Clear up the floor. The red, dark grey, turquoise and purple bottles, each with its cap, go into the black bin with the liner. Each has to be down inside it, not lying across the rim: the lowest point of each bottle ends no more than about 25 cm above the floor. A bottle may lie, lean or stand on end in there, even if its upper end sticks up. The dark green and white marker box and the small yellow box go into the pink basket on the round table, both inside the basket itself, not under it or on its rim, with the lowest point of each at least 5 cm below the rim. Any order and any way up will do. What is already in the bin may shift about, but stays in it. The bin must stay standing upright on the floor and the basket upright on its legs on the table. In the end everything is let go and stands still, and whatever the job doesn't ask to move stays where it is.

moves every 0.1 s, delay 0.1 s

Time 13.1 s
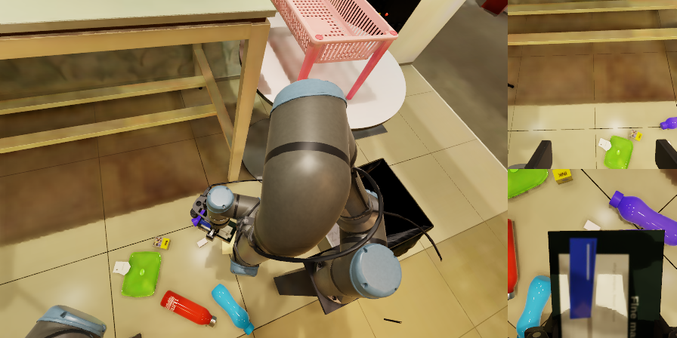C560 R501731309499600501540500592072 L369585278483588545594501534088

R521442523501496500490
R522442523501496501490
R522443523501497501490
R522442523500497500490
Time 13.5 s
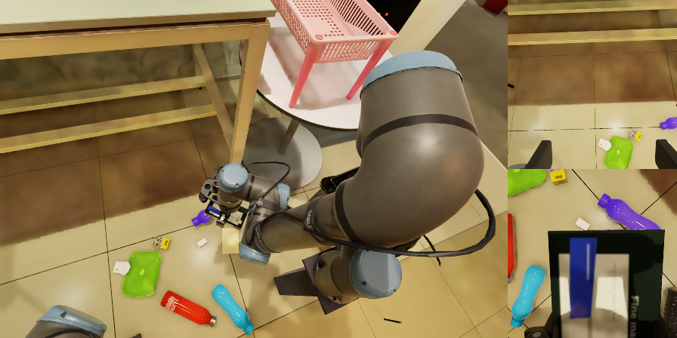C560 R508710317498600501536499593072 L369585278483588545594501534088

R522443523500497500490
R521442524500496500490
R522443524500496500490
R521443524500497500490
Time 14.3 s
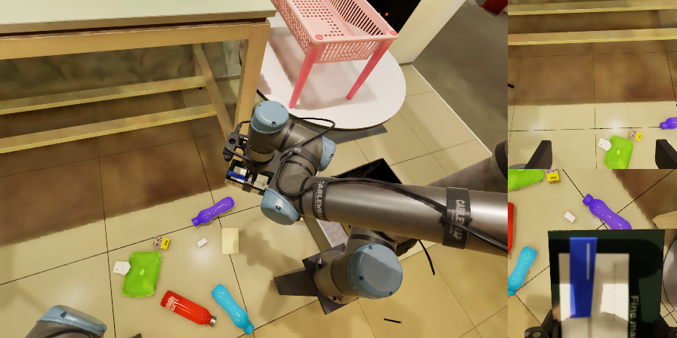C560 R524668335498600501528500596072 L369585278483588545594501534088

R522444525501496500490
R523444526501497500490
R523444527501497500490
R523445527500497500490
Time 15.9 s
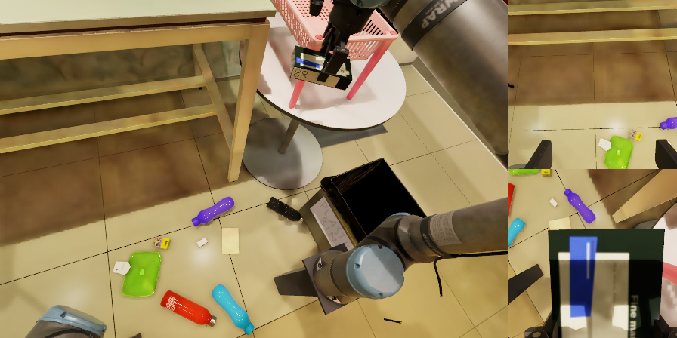C560 R557590376497600502510499599072 L369585278483588545594501534088

R525450534499496500490
R524452535500496500490
R524452535500496500490
R524453536500497500490
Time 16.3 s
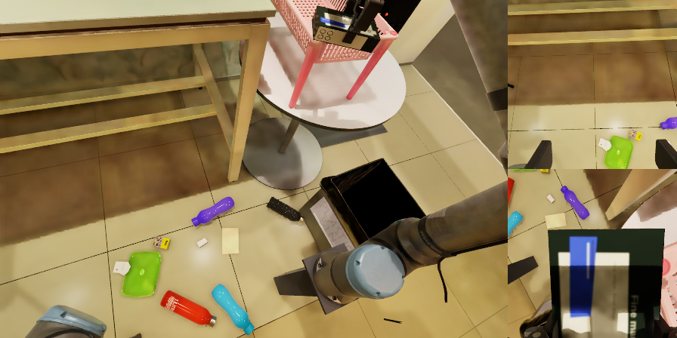C560 R566571388497600502506499600072 L369585278483588545594501534088

R525454536499497499490
R520462531
R516471526499497499490
R508486515
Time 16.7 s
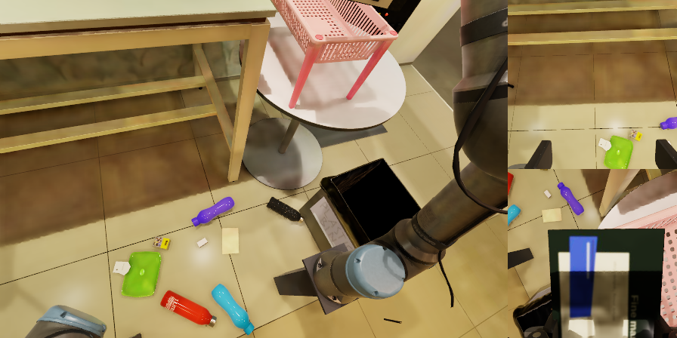C560 R574555400497600501502499600072 L369585278483588545594501534088

R504495507
R500502501
hold
hold
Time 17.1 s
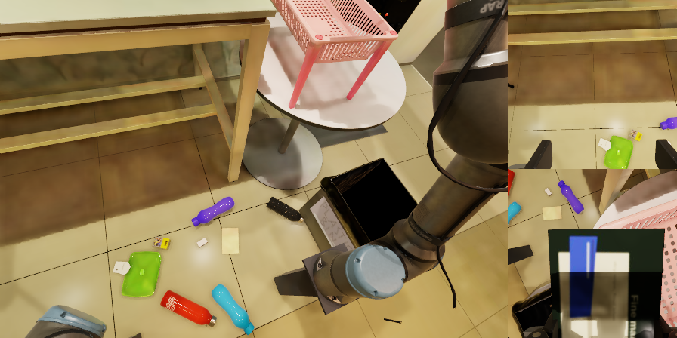C560 R575552402497600501501499600072 L369585278483588545594501534088

hold
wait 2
R502497503
R504493506
R504493506
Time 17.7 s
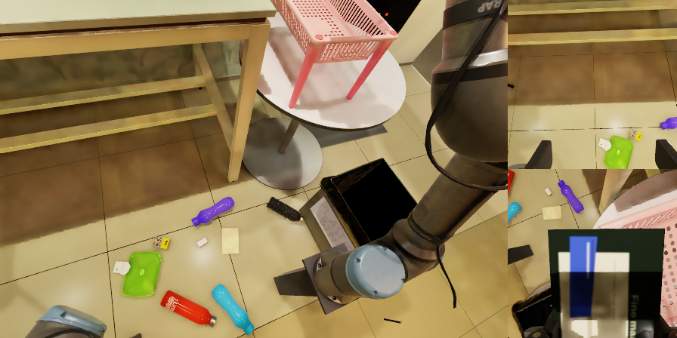C560 R575552403498600501501499600072 L369585278483588545594501534088

R502497503
hold
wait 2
R500506507500499500490
R499524525500495500490
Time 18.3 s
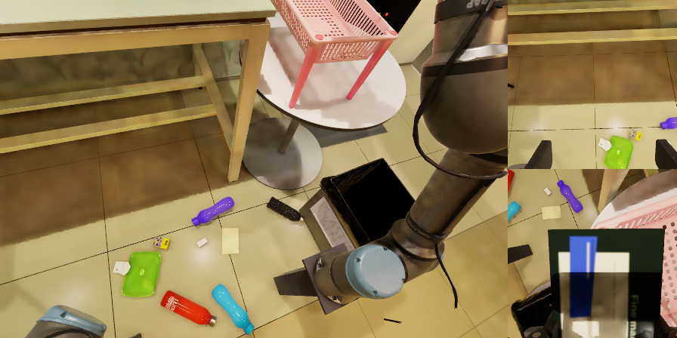C560 R576551404498600501501499600072 L369585278483588545594501534088

R499551548500490500490
R501577565500486499490
R505595570500484498490
R509603566500483498490
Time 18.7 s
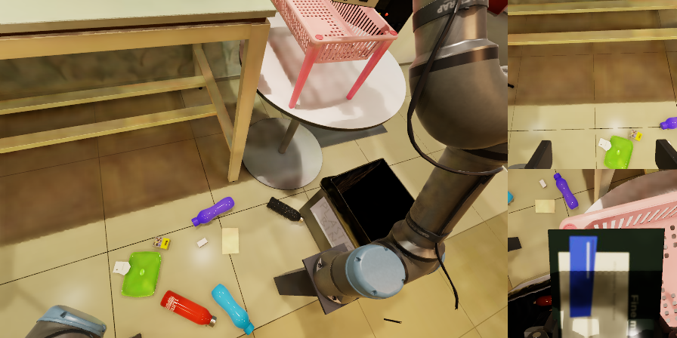C560 R576570421498600500488499599072 L369585278483588545594501534088

R512601554500484499490
R513586540500486499490
R510558523500491499490
R505526510500496499490
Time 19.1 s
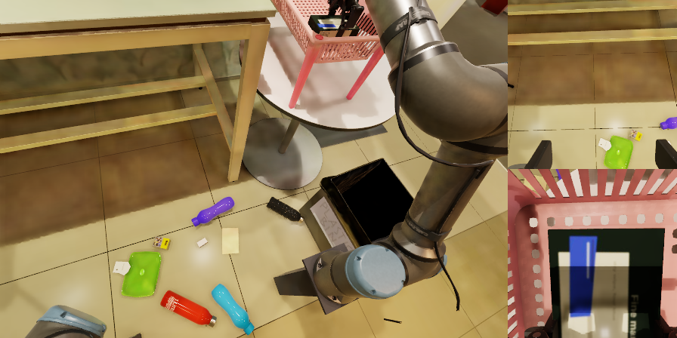C560 R580604439500600500470500595072 L369585278483588545594501534088

R501507502
hold
hold
hold
R500500500500500500516
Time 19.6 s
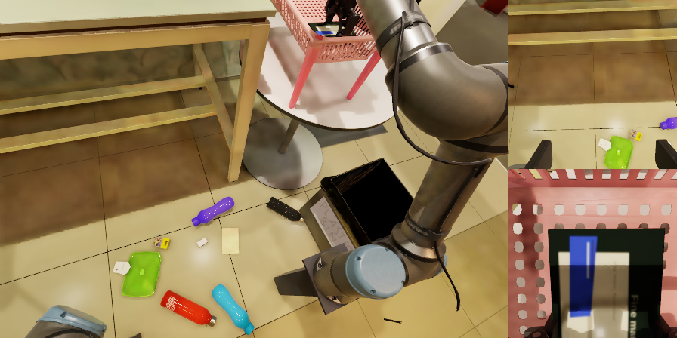C560 R581608441500600500468500595072 L369585278483588545594501534088

R500499500500500500516
R500499500500500500516
R500498500500500500511
R500493500
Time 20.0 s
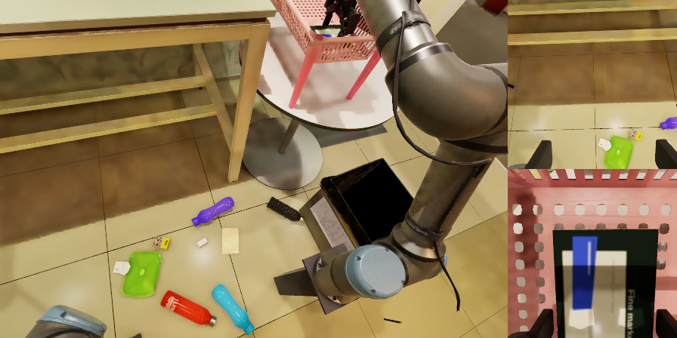C560 R581608441500600500468500595087 L369585278483588545594501534088

R501487500
R504474499
R507465497499500500500
R518455492498500499500
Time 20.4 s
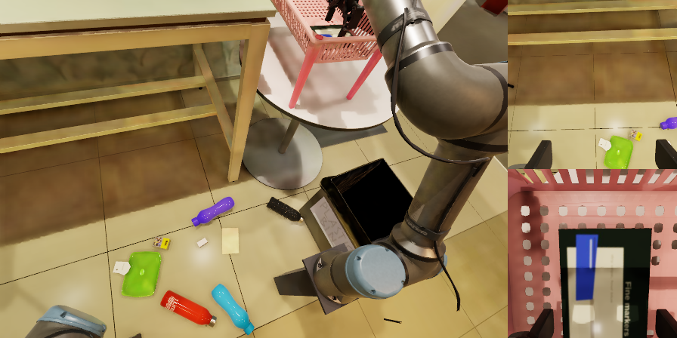C560 R581602440500600500468500595087 L369585278483588545594501534088

R527453487497500499500
R534454477
R535458470498500500500
R532462461
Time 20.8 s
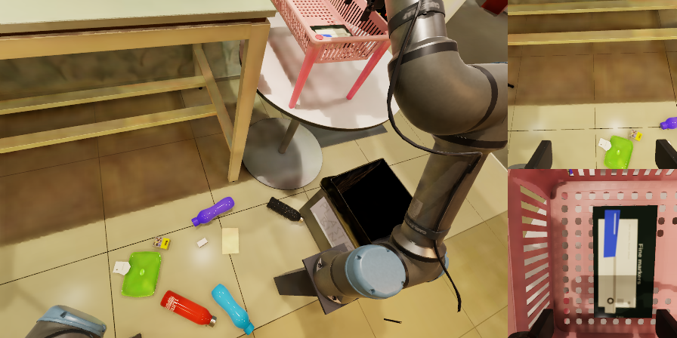C560 R591585435501600497468503595087 L369585278483588545594501534088

R530461458500499500500
R526462455502499500500
R526462454503499501500
R525462453504499501500
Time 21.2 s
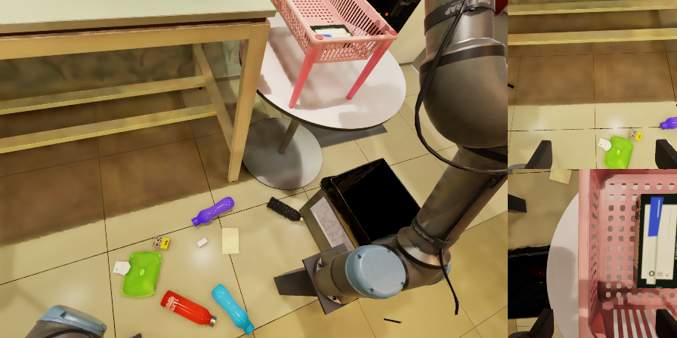C560 R601572421502600497467503594087 L369585278483588545594501534088

R525462453504499502500
R521466458504499501500
R520469461503499502500
R514477470503498501500
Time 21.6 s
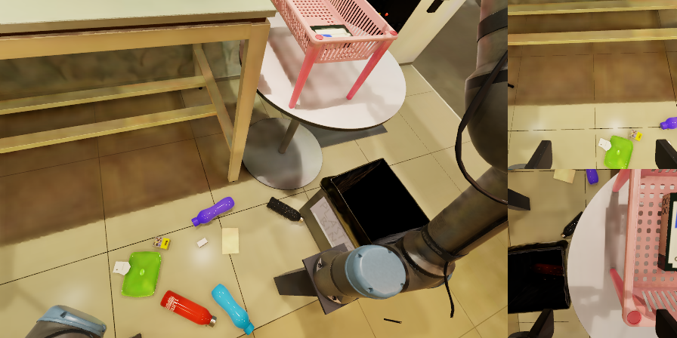C560 R610560405500600502466498594087 L369585278483588545594501534088

R512481476
R506490487
R504494494
R501498498
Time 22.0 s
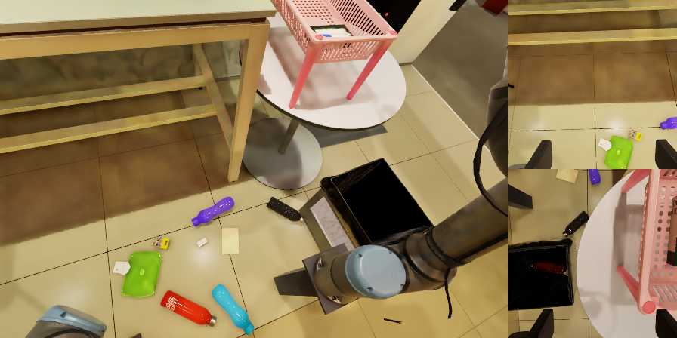C560 R613554398499600504465496594087 L369585278483588545594501534088

R500499499
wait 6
R496502501
R483507503500498500500
R463516506500495500500
R442525507500492500500
R425534505500490499500
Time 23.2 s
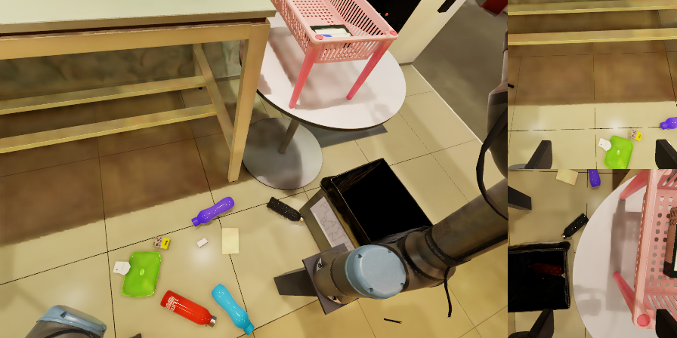C560 R605557399499600504461496592087 L369585278483588545594501534088

R411542499500489499500
R401549490500487499500
R395555478500486499500
R394561466501485499500
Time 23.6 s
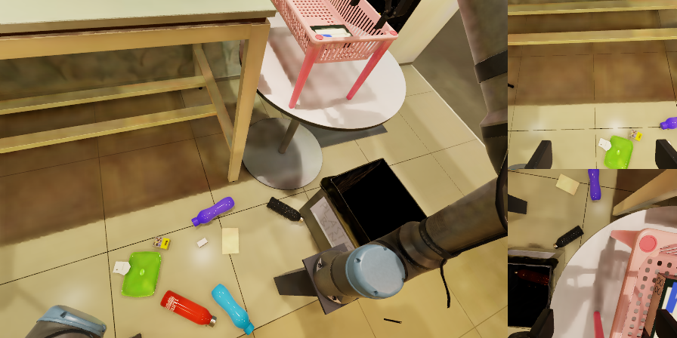C560 R573573397499600504448496585087 L369585278483588545594501534088

R398565455501485498500
R406566445501485499500
R416565438501486499500
R430563434501486499500
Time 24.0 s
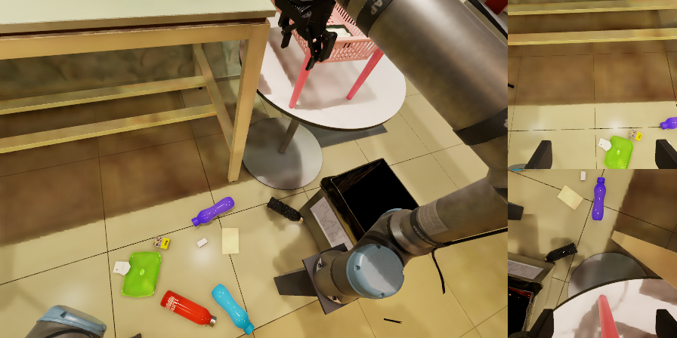C560 R538596381500600505433497574087 L369585278483588545594501534088

R443559435501487499500
R456553439501489499500
R468544448501491500500
R479533460501493500500
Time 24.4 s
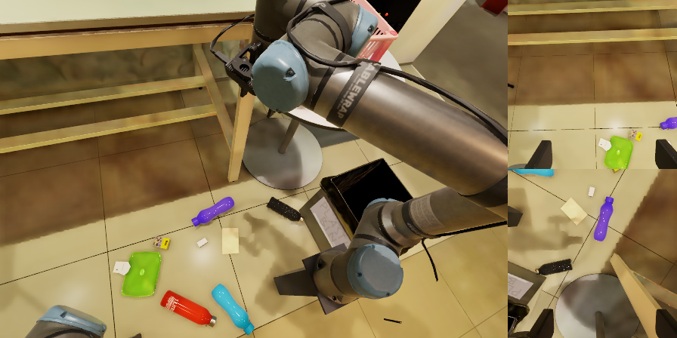C560 R518617358500600506422496563087 L369585278483588545594501534088

R488520476500496500500
R495509489
R499502498
hold
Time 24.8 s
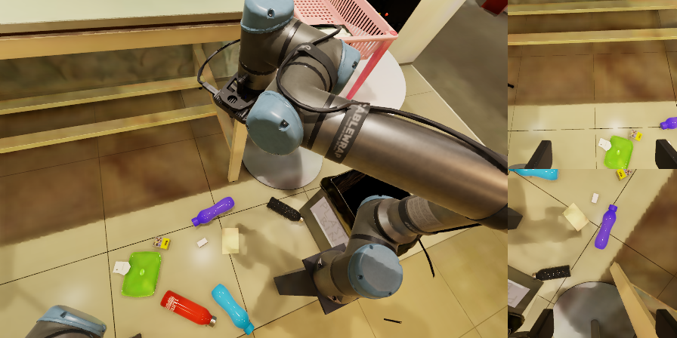C560 R514624349500600507419496559087 L369585278483588545594501534088

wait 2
R497502501
R491508504
R481517509
R470527515500502500500
R461537519499503500500
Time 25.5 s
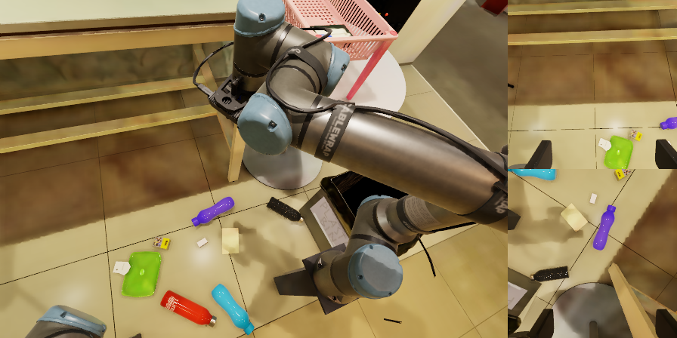C560 R510628351500600507419496559087 L369585278483588545594501534088

R454548523499504500500
R450560525499504500500
R448572528499505500500
R447583528499505500500
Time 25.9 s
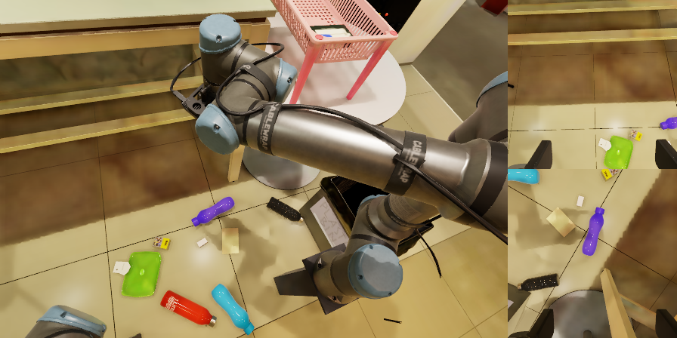C560 R493645359500600506422497563087 L369585278483588545594501534088

R448595527499505500500
R452606524499505500500
R458617521499506500500
R465625516499506500500
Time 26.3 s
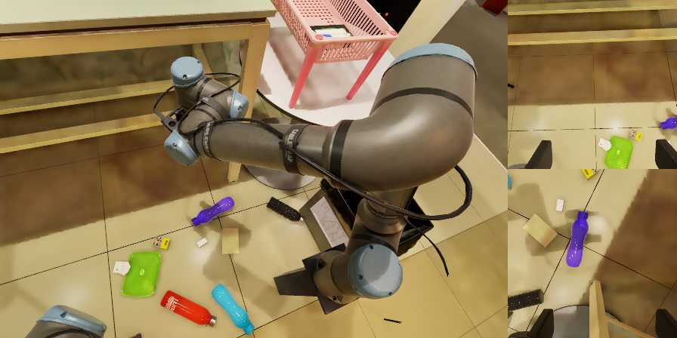C560 R475680369500600505426497568087 L369585278483588545594501534088

R474630512499506500500
R484634506498506500500
R495636501498506500500
R505636495498506500500
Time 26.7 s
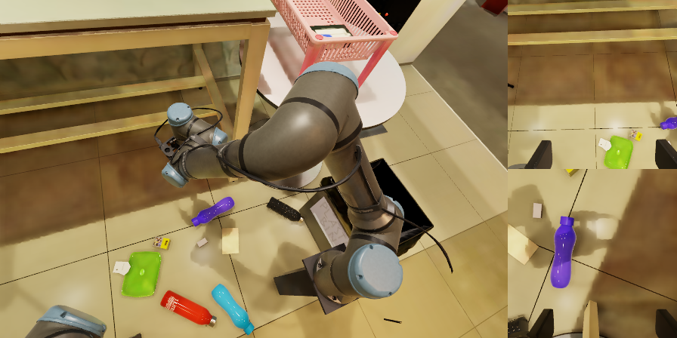C560 R466726373500600503432498573087 L369585278483588545594501534088

R515632491499505500500
R523627485499505500500
R531618482499505500500
R535608479499505500500
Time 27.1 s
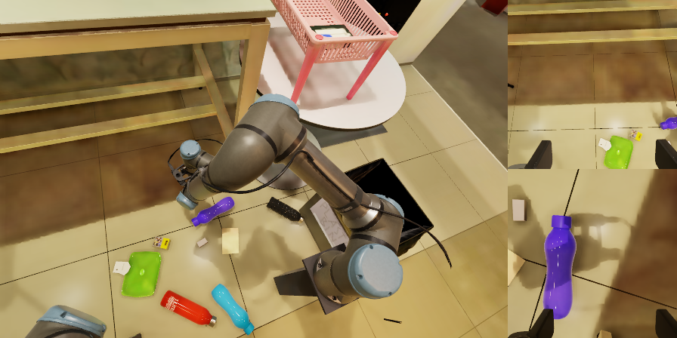C560 R471772369500600502437499577087 L369585278483588545594501534088

R538597478499505500500
R538584477499504500500
R536570479499503499500
R531555482499502499500
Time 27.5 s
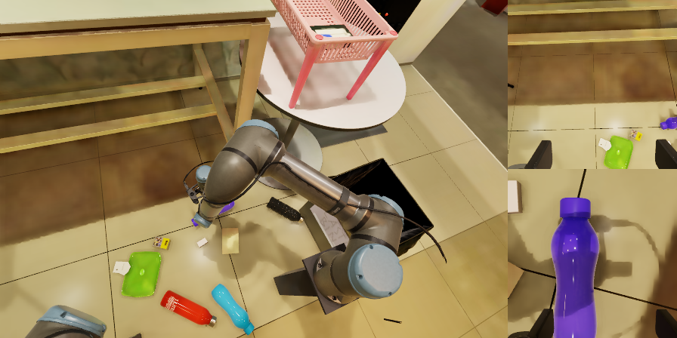C560 R484806362500600501441499581087 L369585278483588545594501534088

R524540486
R516524491500502500500
R508511495
R502504498
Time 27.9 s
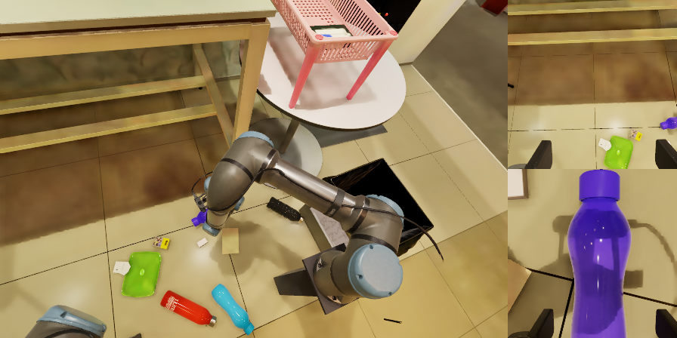C560 R492819358500600500443500582087 L369585278483588545594501534088

R501502499
R501502499
R502501499
R502501499
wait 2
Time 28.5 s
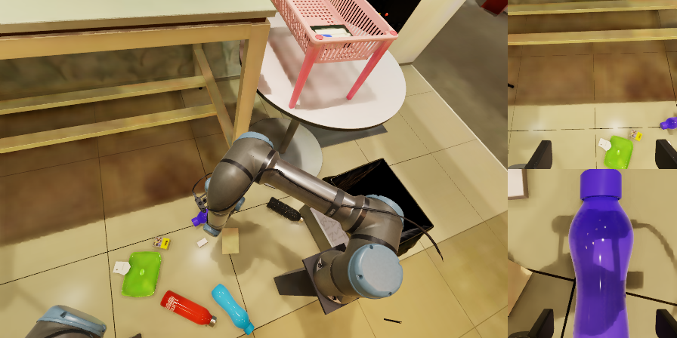C560 R492819357500600500443500582087 L369585278483588545594501534088

hold
R500506500
R500512500
R500517500
R501517500
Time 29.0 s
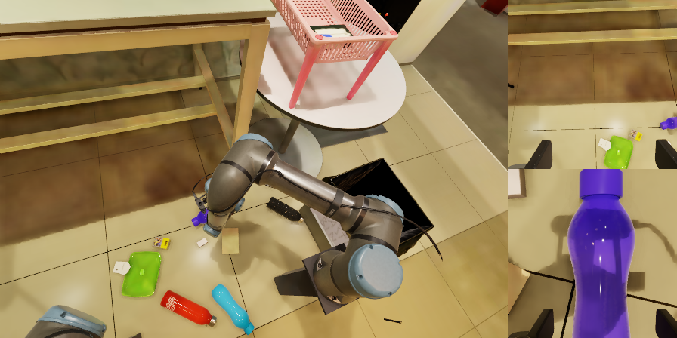C560 R492822357500600500443500582087 L369585278483588545594501534088

R501517500
R501517500
R501516500
R501514500
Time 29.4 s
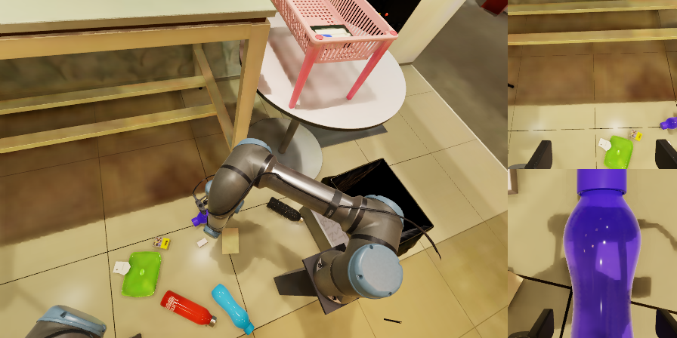C560 R492828357500600500443500582087 L369585278483588545594501534088

R501513500
R500512500
R501511500
R501510500
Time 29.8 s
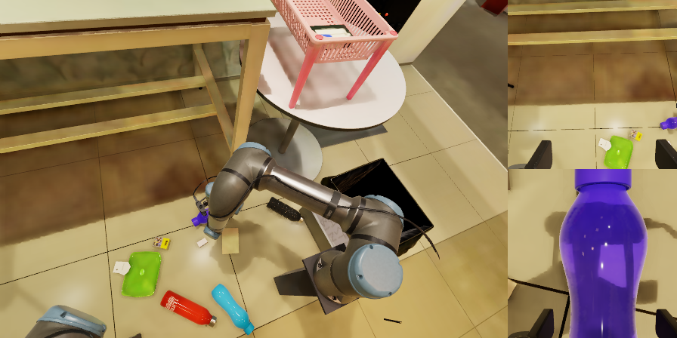C560 R492833357500600500443500582087 L369585278483588545594501534088

R501509500
R500508500
R500507500
R500506500
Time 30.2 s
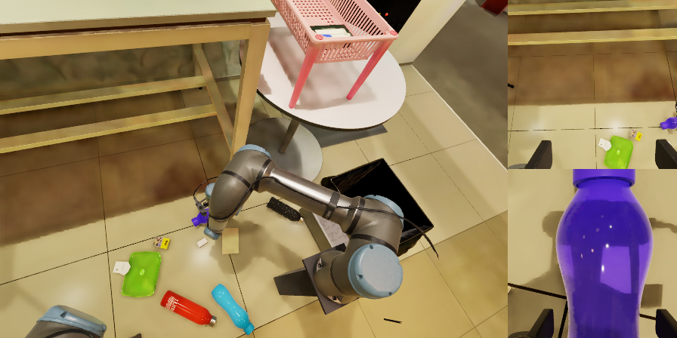C560 R492836357500600500443500582087 L369585278483588545594501534088

R501506500
R501505500
R501505500
R500504500
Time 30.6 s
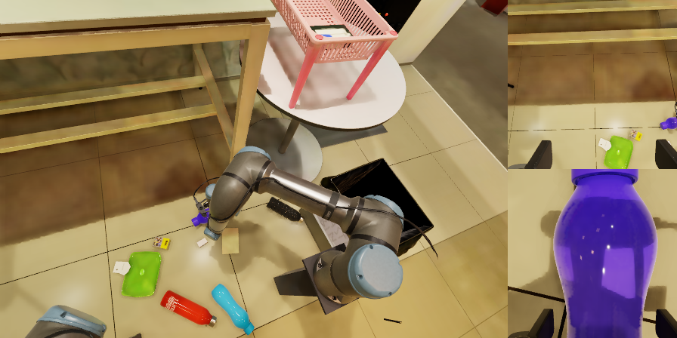C560 R492838357500600500443500582087 L369585278483588545594501534088

R500504500
R500503500
R501503500
R501503500
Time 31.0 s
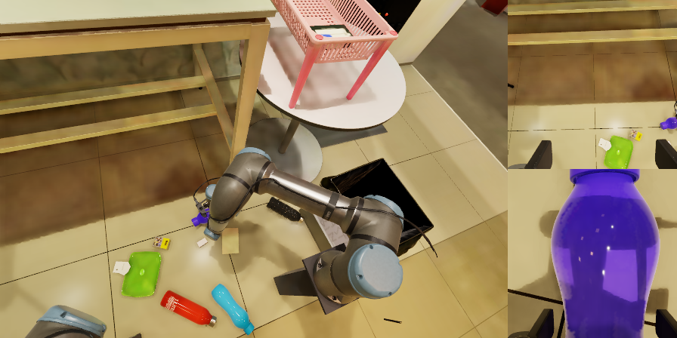C560 R492839357500600500443500582087 L369585278483588545594501534088

R501503500
R500503500
R500503500
R500503500
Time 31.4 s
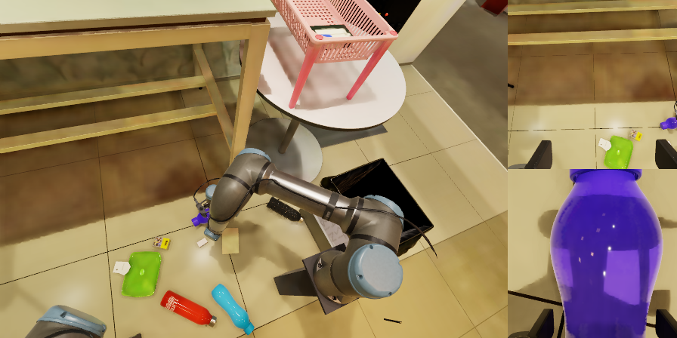C560 R492840357500600500443500582087 L369585278483588545594501534088

R501503500
R501501500500500500460
R501499500500500500460
R500498500500500500460
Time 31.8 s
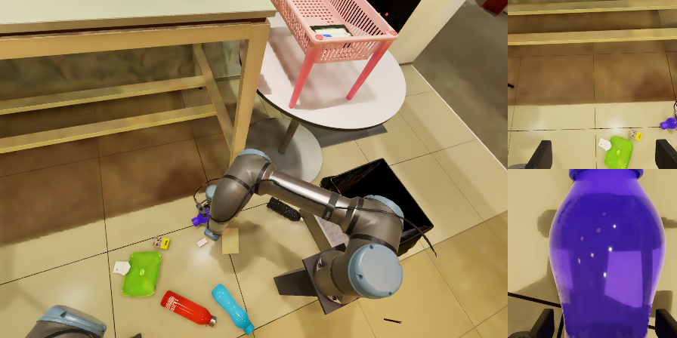C560 R493841357500600500443500582079 L369585278483588545594501534088

R499497501500500500464
R498497501500500500470
R498497501500500500470
R498498501500500500470
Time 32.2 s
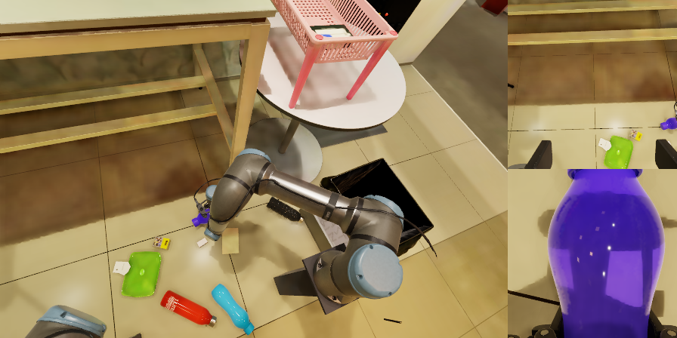C560 R493841357501600500443500582064 L369585278483588545594501534088

R498498501
R499498501
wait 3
R500494500
R500488500
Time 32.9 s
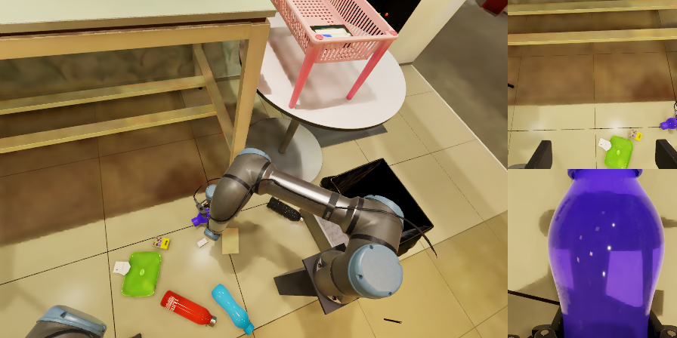C560 R493840357501600500443500582064 L369585278483588545594501534088

R502473500500501501490
R504462499
R510448497499504502490
R513442495499505502490
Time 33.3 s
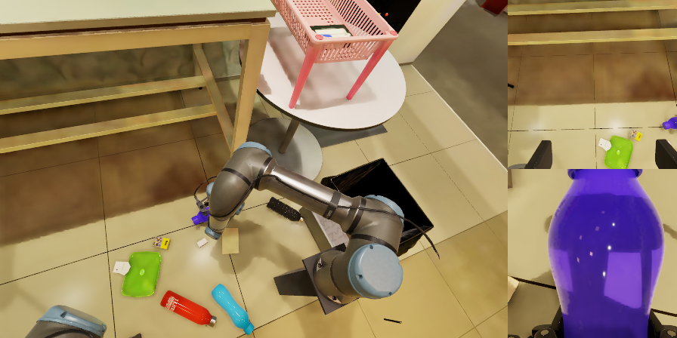C560 R494830357500600500444500583064 L369585278483588545594501534088

R520438494498508502490
R523439492498508502490
R528441492498509503490
R529443491498510503490
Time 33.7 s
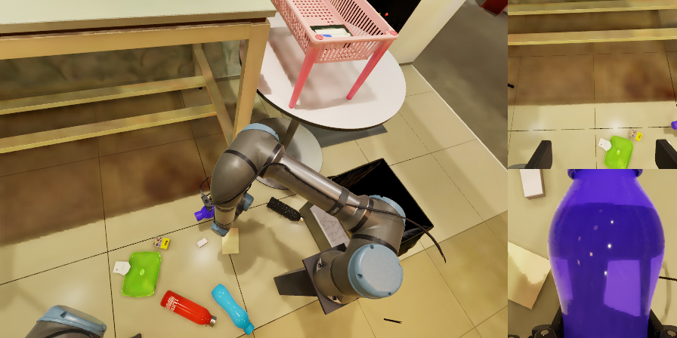C560 R501809354498600498452501587064 L369585278483588545594501534088

R532445491498510503490
R534445490498511503490
R537446490498510503490
R537447490497511503490
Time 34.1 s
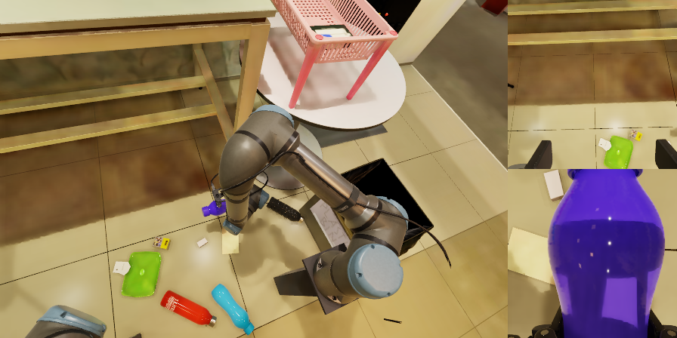C560 R513789351494600496463501593064 L369585278483588545594501534088

R539449491497510502490
R540450491497510502490
R541450491498509502490
R542451491497510503490
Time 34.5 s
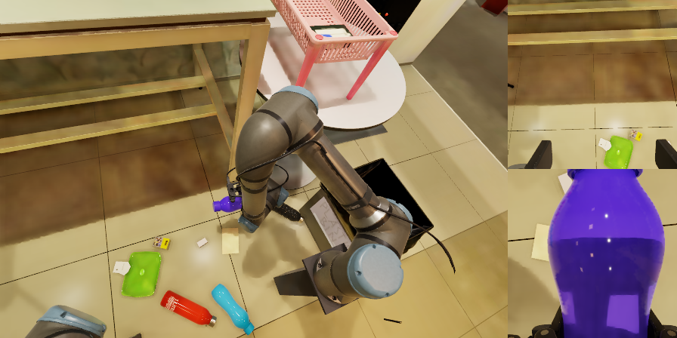C560 R527770348490599494475504597064 L369585278483588545594501534088

R543452492497509503490
R544453492497509502490
R545454492498509502490
R546455492497509502490
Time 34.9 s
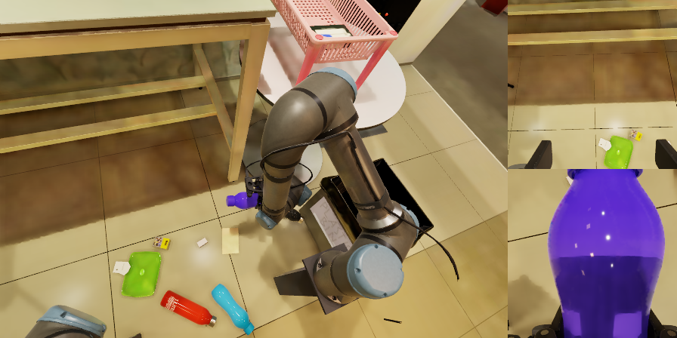C560 R543753345487599492486506599063 L369585278483588545594501534088

R548456492497509502490
R548456492497508502490
R549457492497508501490
R549458493497508502490
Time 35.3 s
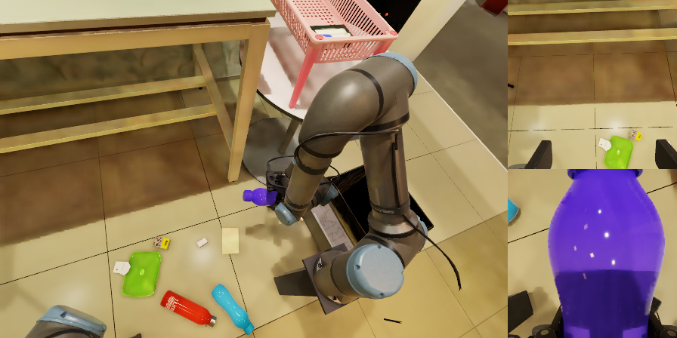C560 R560737342484598490497509599063 L369585278483588545594501534088

R550459493497508502490
R551460493497509502490
R551461493497508501490
R552461493497508501490
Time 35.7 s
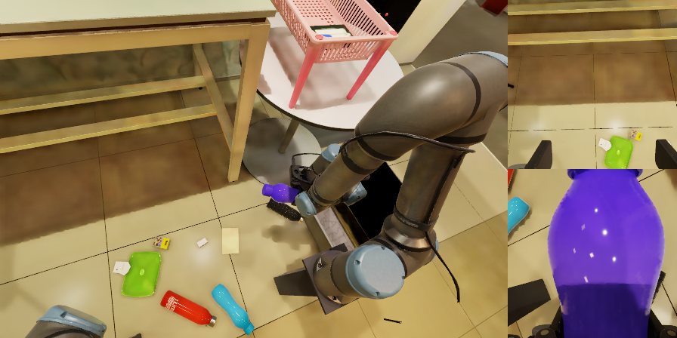C560 R578722340481597488507513599063 L369585278483588545594501534088

R552462493497508502490
R553462494497508502490
R552462495497508502490
R553462495497508501490
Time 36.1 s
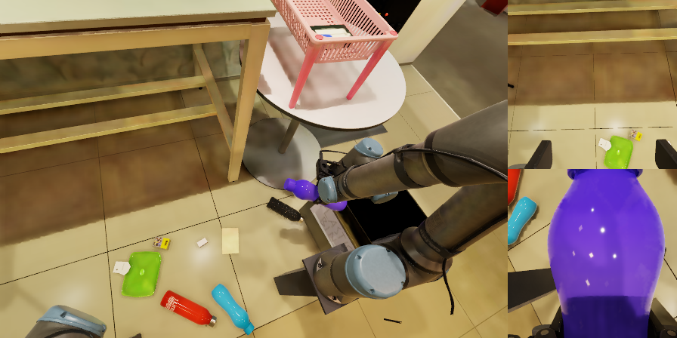C560 R598708338478597487516517597063 L369585278483588545594501534088

R553463494497508501490
R553463494497508501490
R553463495497507501490
R553462495497507501490
